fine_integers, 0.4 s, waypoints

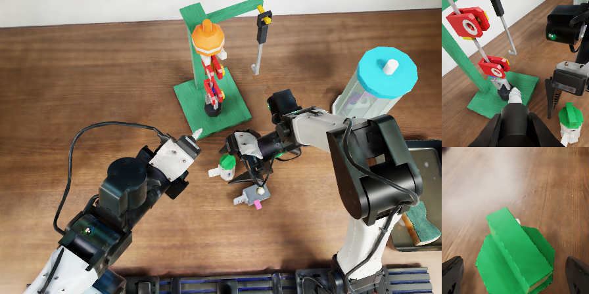R 273 -15 63, -20 84 -50, 97 23 0, 77. L 261 70 233, 77 -52 -38, -63 -73 -28, 22. Camera -1 5 890, 36 0 -93, -4 -100 -1
27259,-1489,6276,-13612,-17200,-7870,7678,26065,6993,23264,22313,-10800,16493,2221

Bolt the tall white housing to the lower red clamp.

27303,-1476,6276,-13621,-17192,-7867,3436,26055,6996,23283,22307,-10800,16500,0
